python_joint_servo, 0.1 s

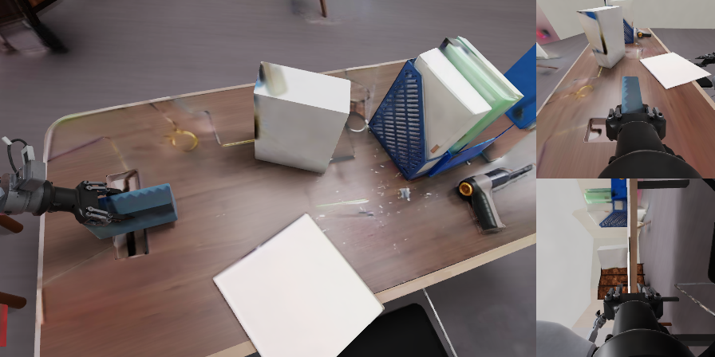R joints 46 -63 -150 92 99 -6 -75, 91 -273 5, 95 31 -1, 0 0 -100, 45. L joints -19 -12 63 -94 -49 11 55, 464 244 126, 18 -69 -70, -97 -26 1, 55. Camera 152 3 853, 47 -12 -87, -6 -99 11
right.servo_j([0.807, -1.104, -2.610, 1.614, 1.720, -0.111, -1.310])
right.gripper.move(0.045)
left.servo_j([-0.329, -0.211, 1.108, -1.644, -0.852, 0.198, 0.967])
left.gripper.move(0.055)

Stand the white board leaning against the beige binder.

right.servo_j([0.816, -1.104, -2.609, 1.629, 1.723, -0.112, -1.284])
right.gripper.move(0.028)
left.gripper.move(0.014)
